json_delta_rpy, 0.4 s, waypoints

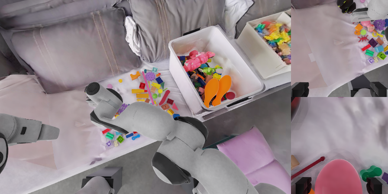R 486 283 10, 3 0 -100, 7 -100 0, 71. L 271 447 322, 1 1 -100, -3 -100 -1, 78. Camera 223 41 849, 35 0 -94, 0 -100 0

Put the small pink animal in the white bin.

{"right": {"position": {"x": 0.4, "y": 0.1, "z": 0.1}, "rotation": {"roll": 0.1, "pitch": -0.1, "yaw": 0.1}, "grip": 0.17}}
